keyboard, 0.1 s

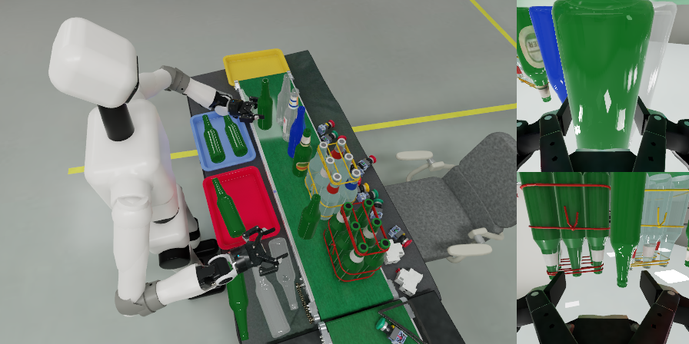R 75 985 384, 91 0 41, -41 0 91, 88. L 34 1056 1001, 93 -18 -33, 34 -1 94, 67. Camera 1215, 0 84 55, 100 0 0

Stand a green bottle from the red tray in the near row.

L> x42
